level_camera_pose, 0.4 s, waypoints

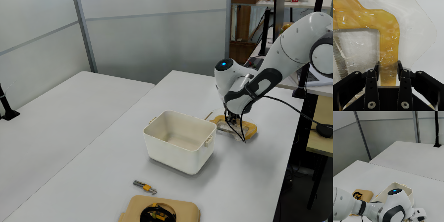R 259 757 1029, 23 94 26, 50 -34 80, 37. Camera 787, -4 55 83, 100 7 0
R565689507523594526550466580037

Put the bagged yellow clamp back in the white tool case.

R544651497523594526545466583000
